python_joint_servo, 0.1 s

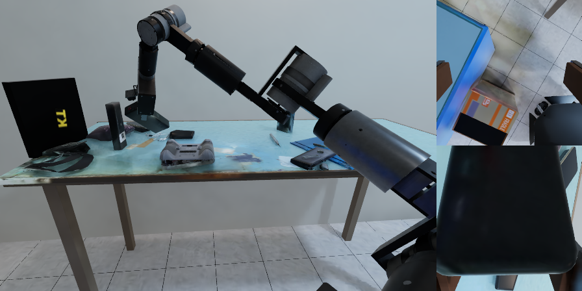R joints 23 88 26 -41 55 93 -39, 814 -234 139, 67 -7 -74, 69 -30 66, 35. L joints -37 70 -37 -70 -96 135 -57, 538 428 217, 31 -2 -95, -4 -100 1, 74. Torso joints 254. Base. Head -36 22. Camera 110 -26 291, 75 -55 -37, -59 -81 0
right.servo_j([0.395, 1.528, 0.460, -0.721, 0.958, 1.631, -0.679])
right.gripper.move(0.035)
left.servo_j([-0.647, 1.219, -0.650, -1.222, -1.675, 2.363, -0.996])
left.gripper.move(0.074)
torso.move(0.254)
base.move(0.000, 0.000, 0.000)
head.move(-0.627, 0.383)

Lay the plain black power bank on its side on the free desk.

right.servo_j([0.406, 1.529, 0.432, -0.710, 0.987, 1.622, -1.050])
right.gripper.move(0.024)
